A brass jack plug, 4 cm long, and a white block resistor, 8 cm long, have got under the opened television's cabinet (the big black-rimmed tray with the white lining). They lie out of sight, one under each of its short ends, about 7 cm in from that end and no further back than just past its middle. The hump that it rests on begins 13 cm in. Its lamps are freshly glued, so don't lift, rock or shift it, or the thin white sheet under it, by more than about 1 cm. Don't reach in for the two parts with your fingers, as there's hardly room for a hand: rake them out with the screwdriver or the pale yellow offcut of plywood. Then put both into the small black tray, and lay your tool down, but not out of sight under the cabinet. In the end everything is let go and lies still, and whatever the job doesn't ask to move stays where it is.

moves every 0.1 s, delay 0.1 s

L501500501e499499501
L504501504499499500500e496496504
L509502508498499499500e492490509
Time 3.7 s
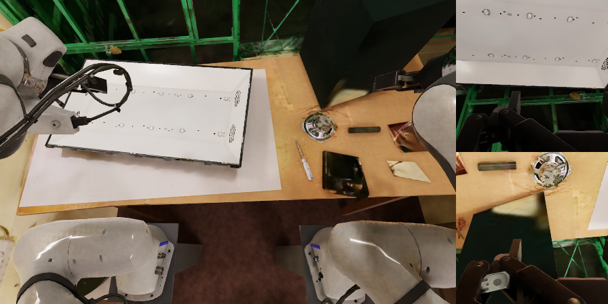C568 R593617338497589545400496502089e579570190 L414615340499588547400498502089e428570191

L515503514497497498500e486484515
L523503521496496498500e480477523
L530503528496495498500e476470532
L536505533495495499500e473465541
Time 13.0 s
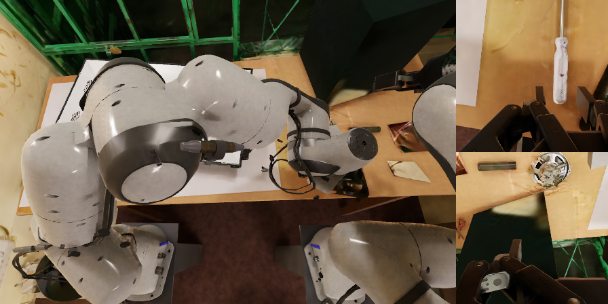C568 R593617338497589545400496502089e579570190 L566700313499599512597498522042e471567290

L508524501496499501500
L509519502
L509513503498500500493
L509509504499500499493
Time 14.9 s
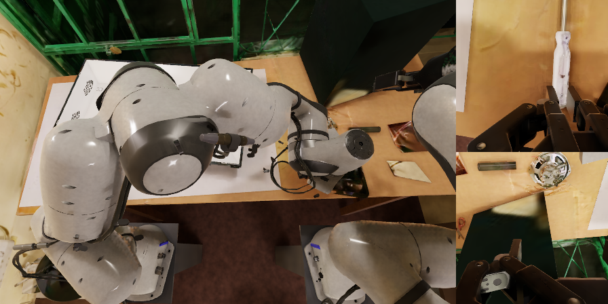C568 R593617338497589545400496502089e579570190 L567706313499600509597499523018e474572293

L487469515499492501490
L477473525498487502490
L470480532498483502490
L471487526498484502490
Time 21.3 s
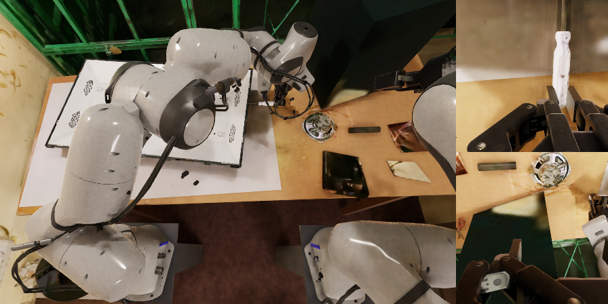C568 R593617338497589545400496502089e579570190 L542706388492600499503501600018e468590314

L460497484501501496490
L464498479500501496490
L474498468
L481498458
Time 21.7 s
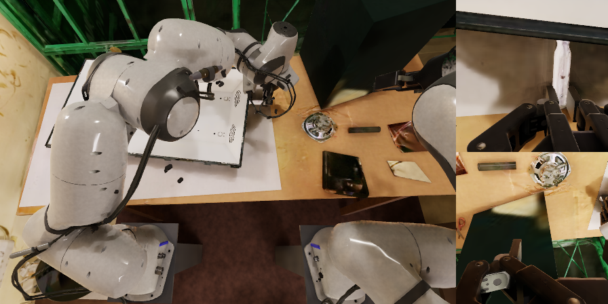C568 R593617338497589545400496502089e579570190 L531706390495600500503500600018e462584314

L488498453
L491498450500499499490
L493497456501495499490
L493497464501491499490
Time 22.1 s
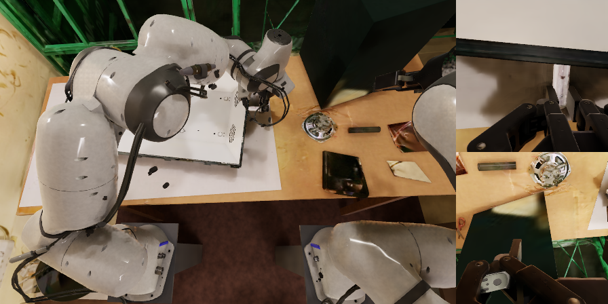C568 R593617338497589545400496502089e579570190 L527706381496600499504501600018e459578311

L495497470501486499490
L496497473501483499490
L498497474502480499490
L499497475502479499490
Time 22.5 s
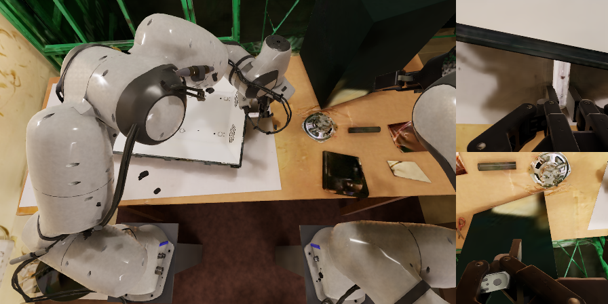C568 R593617338497589545400496502089e579570190 L527706375496600498492502600018e458574308

L500497475502478499490
L500497476502478500490
L500497477503478500490
L500497478503478500490
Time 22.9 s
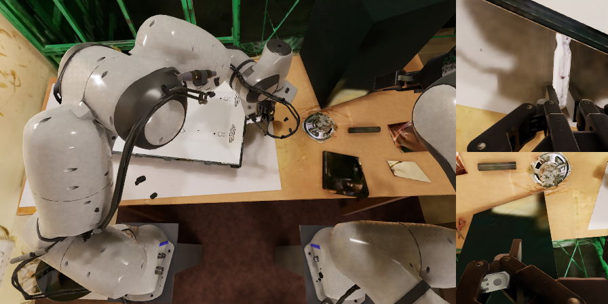C568 R593617338497589545400496502089e579570190 L528706371496600497475502597018e459573307

L501497478503478499490
L502497478502478499490
L502497479502478499490
L503497479502478499490
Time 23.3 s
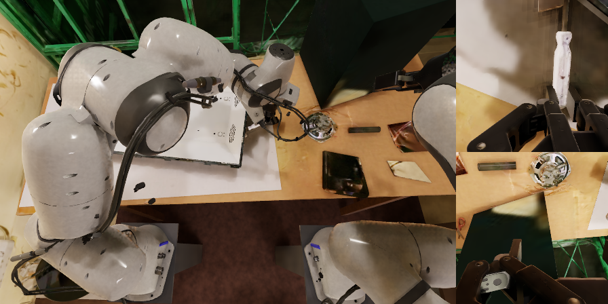C568 R593617338497589545400496502089e579570190 L529706367497600496453502588018e461571304

L504497480503478499490
L505497481503477499490
L505497481503477499490
L506497482503477499490
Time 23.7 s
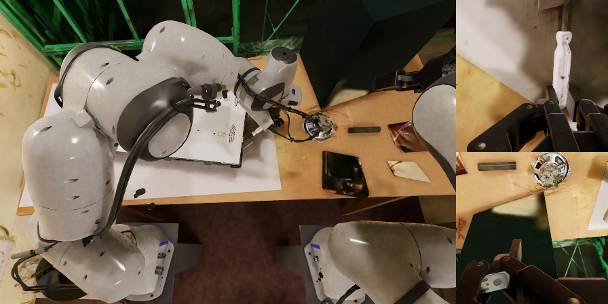C568 R593617338497589545400496502089e579570190 L531706364497600496438501578018e462571302

L506497483503478499490
L506497484502479499490
L504497485502482499490
L503497487502485499490
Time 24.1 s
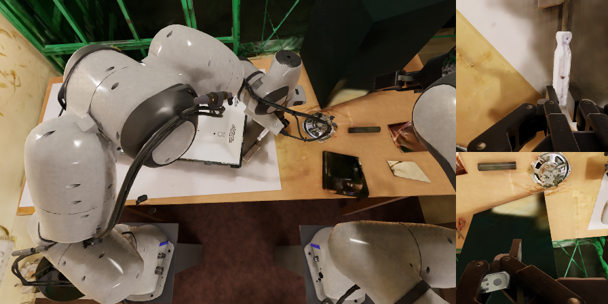C568 R593617338497589545400496502089e579570190 L534706361498600496422501562018e464570300

L502497489503487499490
L502497490503488499490
L503497489503486499490
L505497488503484499490
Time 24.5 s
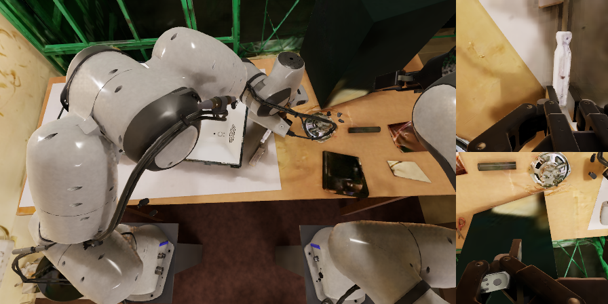C568 R593617338497589545400496502089e579570190 L536706360498600496415500553018e466570299

L507497488502482499490
L508497488502481499490
L507497490502483499490
L506497492503486499490
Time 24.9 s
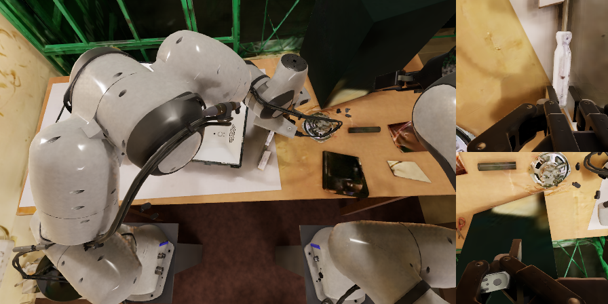C568 R593617338497589545400496502089e579570190 L538706358498600496408500539018e467570298

L504497494503490499490
L503497496503494499490
L498484497501497499490
L495470498499499499490
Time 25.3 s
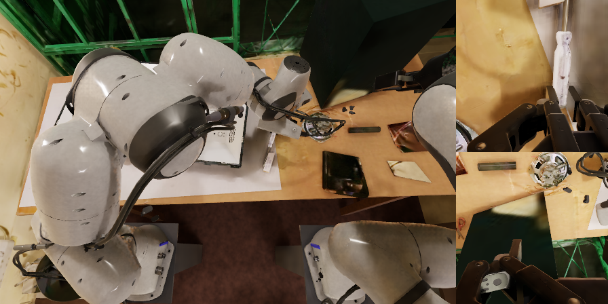C568 R593617338497589545400496502089e579570190 L539706357498600496405499532018e468570297

L491448498500499499490
L488429498
L487418495503499499490
L486415492504499499490
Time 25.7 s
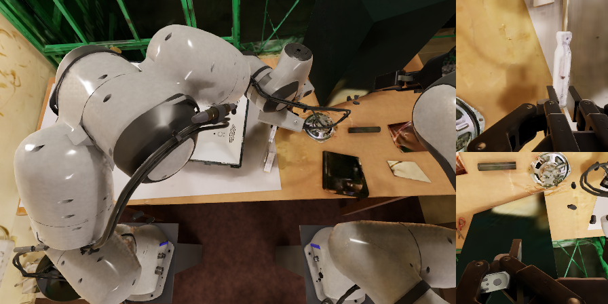C568 R593617338497589545400496502089e579570190 L538698358498600496405499531018e466566295

L486427488503499499490
L485442485503498499490
L487466485
L489485487
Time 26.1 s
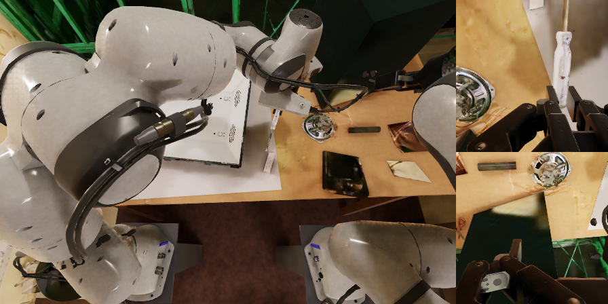C568 R593617338497589545400496502089e579570190 L537673359499600499405499530018e458557286

L491497488
L492502490
L493501491
L495499492
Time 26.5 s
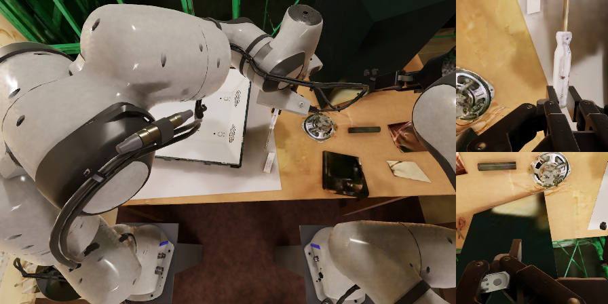C568 R593617338497589545400496502089e579570190 L535671358499600499405499530018e456555284

L495498493
L496498493
L496498493
L496498493
L496498493
L496498493
L496498494
L496497496
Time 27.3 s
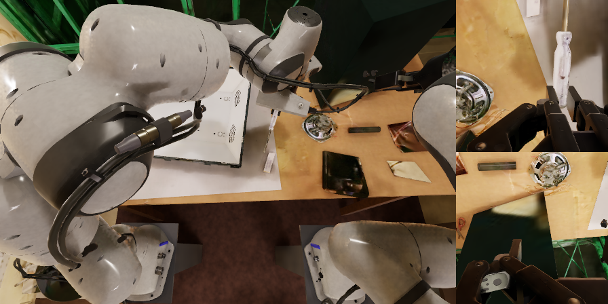C568 R593617338497589545400496502089e579570190 L535671357499600499405499530018e456555284

L498498499
hold
hold
L502501502
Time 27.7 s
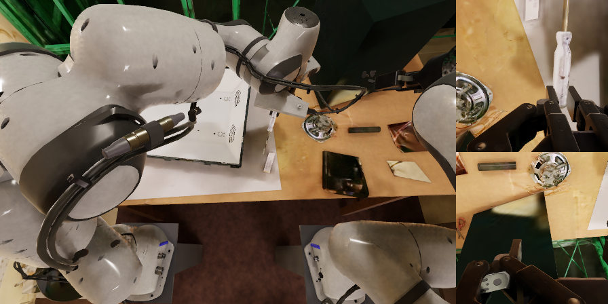C568 R593617338497589545400496502089e579570190 L534670356499600499404499529018e455554282

L502501502
L502501502
hold
hold
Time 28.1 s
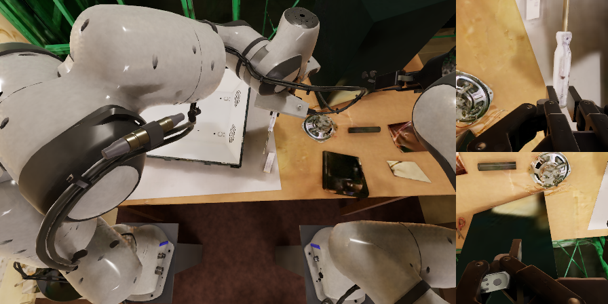C568 R593617338497589545400496502089e579570190 L534670356500600500404500529018e454554283

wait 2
L496500508501499500490e499501503
L482500527502494500490e496502508
L459498555504486501490e491504515
L430497586507478503490e485506523
L398495612510470504490e479509531
L421496589508477504490e485509527
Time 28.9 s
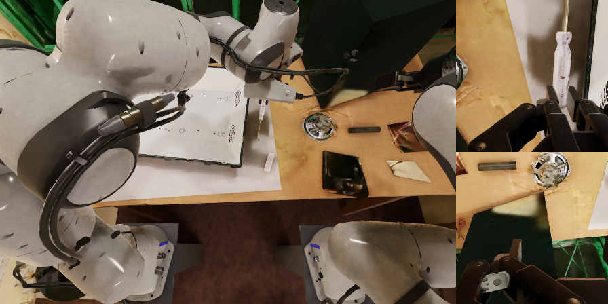C568 R593617338497589545400496502089e579570190 L521669371500600504401499513018e451554285

L400497597509473505490e481512532
L373497603510466506490e475516536
L400499581508473505490e482515531
L363498587510468506490e472517534
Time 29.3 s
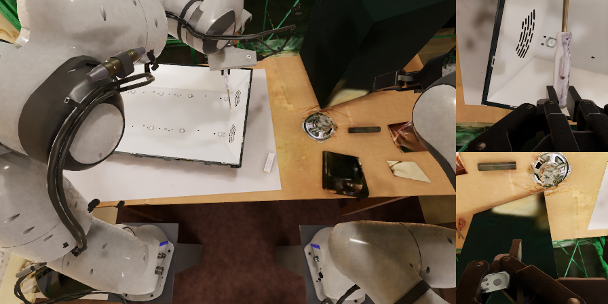C568 R593617338497589545400496502089e579570190 L487666399494599512402496482018e443555292

L407501559507478505490e481514526
L366498563509470508490e470517528
L404499545506479506490e479514523
L355495547509470508490e466517525
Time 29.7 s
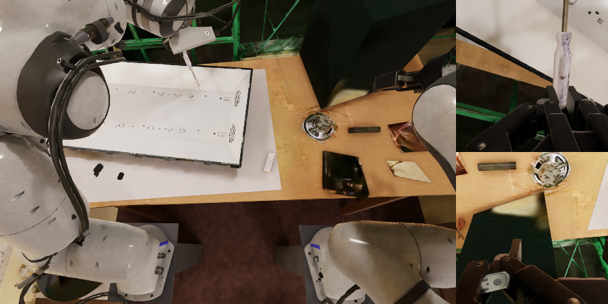C568 R593617338497589545400496502089e579570190 L450665418485597517411495454018e434557298

L394498535506478506490e476515520
L347495530508471509490e463517520
L391498522506479507490e474515517
L350496513508472509490e462518516
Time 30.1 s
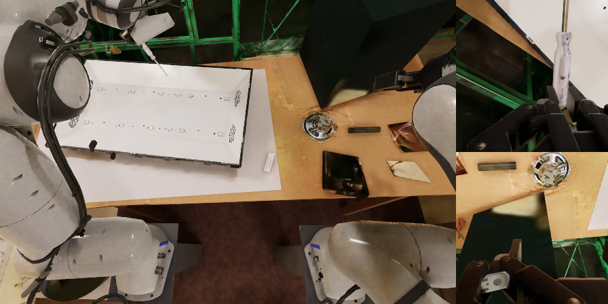C568 R593617338497589545400496502089e579570190 L410662426475595519428495431018e424559301

L394499509505480507490e473515514
L358496497506474509490e463517512
L336494482507470511490e456519509
L371495486506477510490e465517508
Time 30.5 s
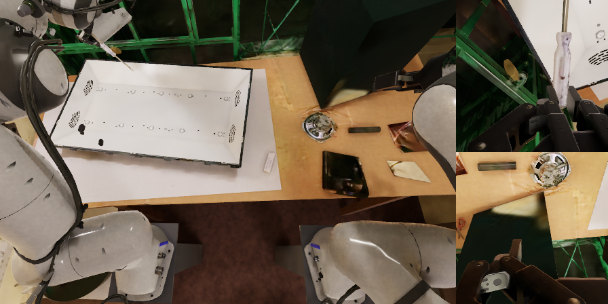C568 R593617338497589545400496502089e579570190 L377660426467593518445496416018e415561303

L367495475506477510490e463517505
L380496470505478509490e466517504
L391496468504479509490e469516503
L417497476502485508490e475515504
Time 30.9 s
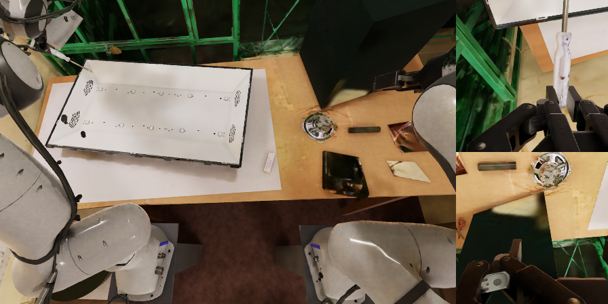C568 R593617338497589545400496502089e579570190 L330657414454588513473500404018e403564301

L450500491501492506490e485513507
L478502504500496504490
L493503510499499503490
L496503511499500503490
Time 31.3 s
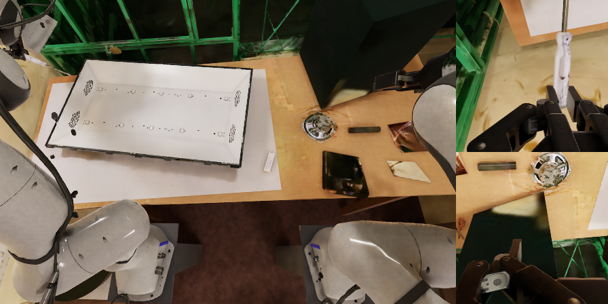C568 R593617338497589545400496502089e579570190 L314656408451586510482501402018e398565300

L495503508499500503490
L493503507499500503490
L492503506498500503490
L492503506498500503490
L492503506498500503490
L492503506498500503490
L492503506498500503490
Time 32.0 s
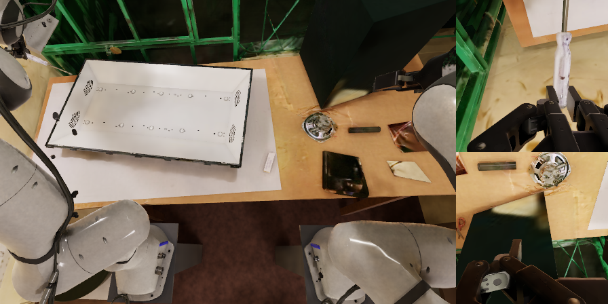C568 R593617338497589545400496502089e579570190 L315656409450586510482502402018e398566301

L493503505498500503490
L494503503
L496501501
L498499499
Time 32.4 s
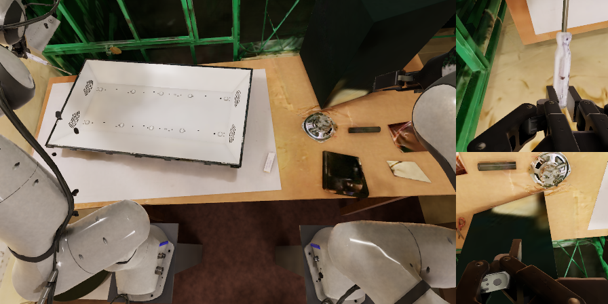C568 R593617338497589545400496502089e579570190 L313657411449585510482501402018e397567302

L498498498
L499498497
L499498497
L499499496
L499499496
L499499496
L499499496
L499499496
L500499497
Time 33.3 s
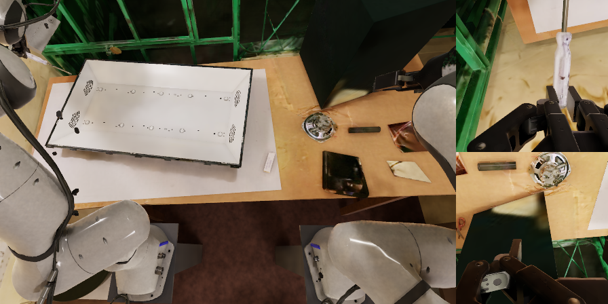C568 R593617338497589545400496502089e579570190 L313657411449585510481501402018e397568303

L500499498
hold
hold
hold
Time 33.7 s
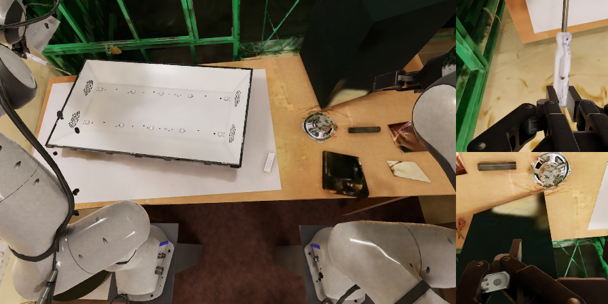C568 R593617338497589545400496502089e579570190 L313657411448585509482500402018e397568303

R495505499498501500500 L490505503
R490510498497501499500 L481510507500499501490
R483518497494503499500 L471520512
R477525496492504499500 L466529515
R480521497493503500500 L473525514
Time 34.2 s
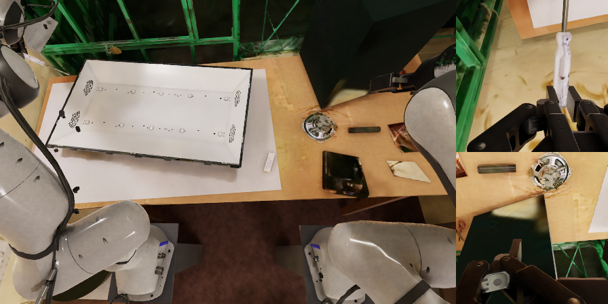C568 R591619338499590543400497503089e578570190 L308659412447584508484499401018e396571305

R477523496492503501500 L481532513
R474526495491504501500 L488537512501502498490
R476523495492504501500 L492532511501503497490
R474525495491504501500 L496536510501503495490
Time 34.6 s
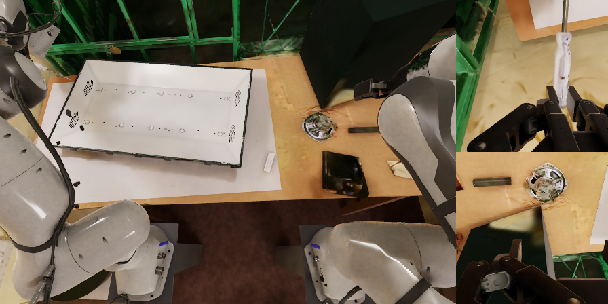C568 R585625337501593538400499505089e578567193 L304669414447585506485498401018e392578310

R473527494490505501500 L500540509502502493490
R475524494491504502500 L502536509502502492490
R472528494489505501500 L510536508502502487490
R469531493488505501500 L516535508502503483490
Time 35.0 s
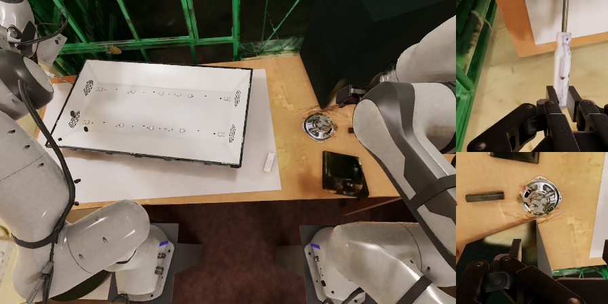C568 R579632336502595531400500509089e577564196 L304680414450587504485496401018e389584312

R465535493487506501500 L521534505501503479490
R463537492486506501500 L523533503500502478490
R463537493486506502500 L525531502499502477490
R463536494487506503500 L526529503499502477490
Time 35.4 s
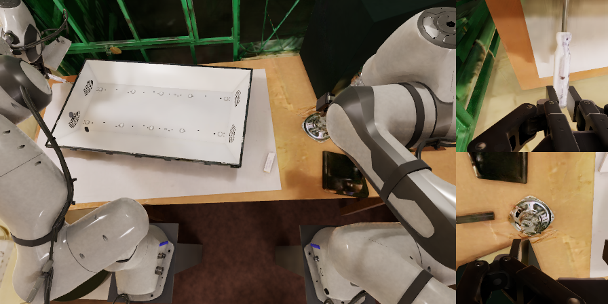C568 R571640335503598522401501512089e577559202 L308689414463593503485497401018e386588313

R462535496487507503500 L527526504500502478490
R462534498488507503500 L526524505501502479490
R461534499488507503500 L527523504501502480490
R460535500488507503500 L528522504501502480490
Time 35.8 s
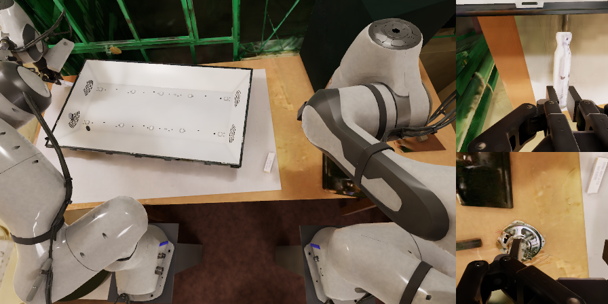C568 R561652331502600508402501518089e577552213 L317698413482598499485496401018e382594313

R460535500488507504500 L527518504502502483490
R460536500488507504500 L525514505502502486490
R461537499488506504500 L521509500503502490490
R462538498488506504500 L519506494503502491490
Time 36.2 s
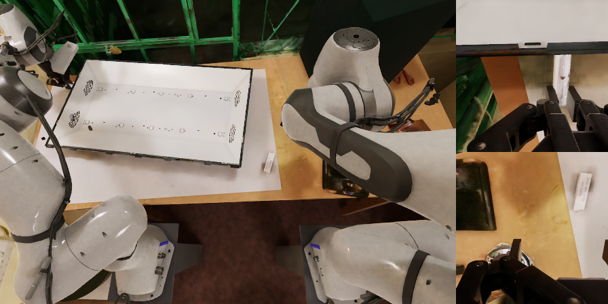C568 R551663330500600497403501523089e576547226 L323704412494600497485496401018e380598314

R464540497489506503490 L513502480503502493490
R466542496490505503490 L509501467503503494490
R469544495491504503483 L506498456503503496490
R471544494492504503491 L506496446503503497490
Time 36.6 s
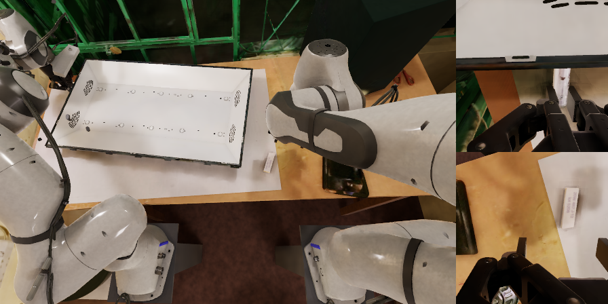C568 R543672329497599488403501526078e574544239 L325707410496600497485497401018e380597313

R474543494493504503482 L507495441503503497490
R476542494493503502490 L509494439503503498490
R479538494494503502486 L510494437503503498490
R480533495495503502494 L511494438503503499490
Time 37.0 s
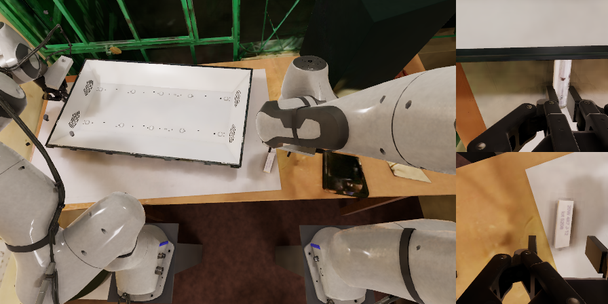C568 R537686326495598481404501527058e572543255 L321707396497600498484497401018e377587305

R483526497496503502491 L511495438502503499490
R485520498497503502500 L510494439502503500490
R488512499498503501500 L509494439502503500490
R490506500 L507494439502503501490
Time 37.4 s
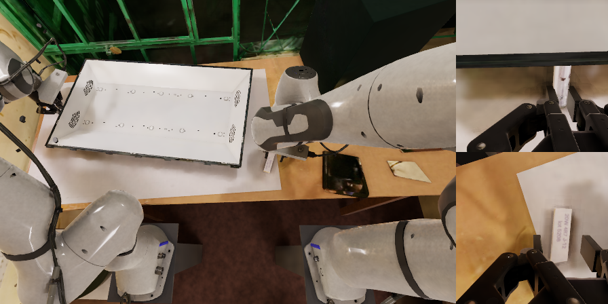C568 R534694325494597477404501527049e570544265 L320707381497600498484498401018e377578297

R492502501 L506494438502503501490
R493500501 L505494439502503501490
R494500500 L505494439502503502490
R495501500 L504494440502503502490
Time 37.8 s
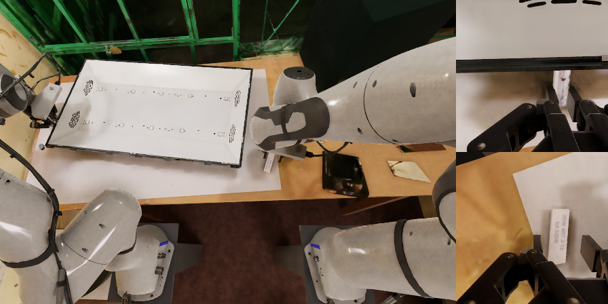C568 R533695325494597476404501528049e570545267 L319707365496600499484498401018e378571290

R496501499 L504494441502503502490
R497501500 L504494441502503502490
R498501500 L504494442502504502490
R498501500 L504494442502504502490
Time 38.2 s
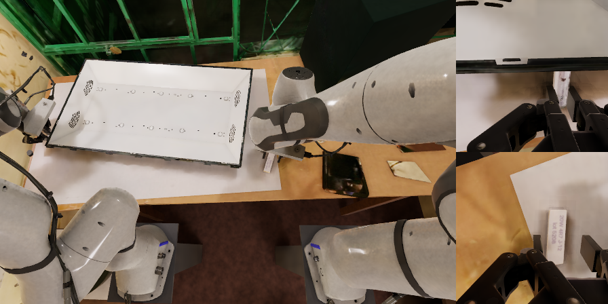C568 R532695325494597476404501529049e570545267 L317707350495600499484498401018e379566284

R498501500 L504494442502503503490
R498501500 L504494442502503503490
R498501500 L504494443502503503490
L504494444502504503490
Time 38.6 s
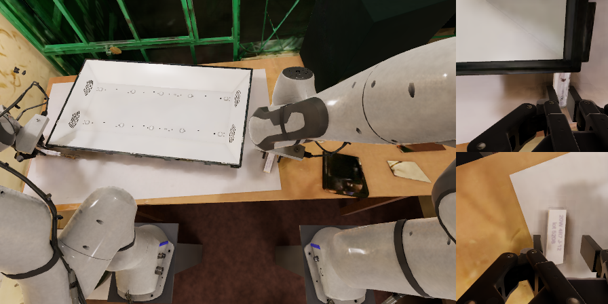C568 R532695325493597476404500529049e570545267 L315707335493600499484498401018e381562278

L505494451502503502490
L505494459502503502490
L507494473502503502490
L507494484502503502490
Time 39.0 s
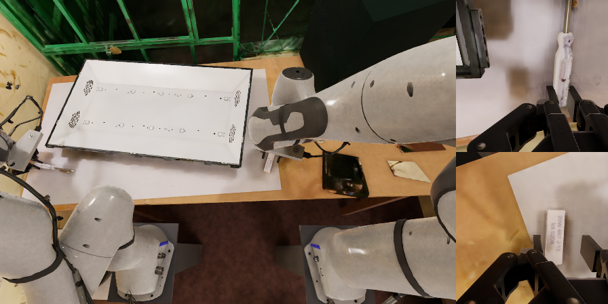C568 R532695325493597476404500529049e570545267 L313707322492600500484498401018e382560273

L509483494502503501490
L509471499501503499490
L513467492501503499490
L518465483501502498490
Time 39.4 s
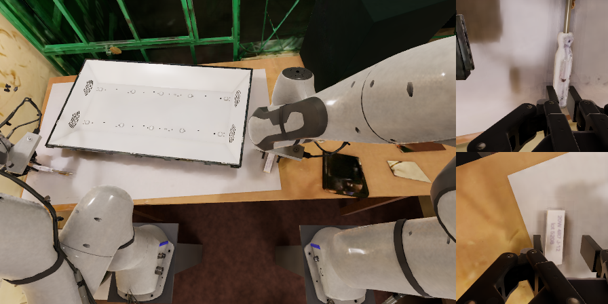C568 R532695325493597476404500529049e570545268 L313706321492600500483498402018e383559271

L521473473
L524481468
L524487468
L522490473502501498490
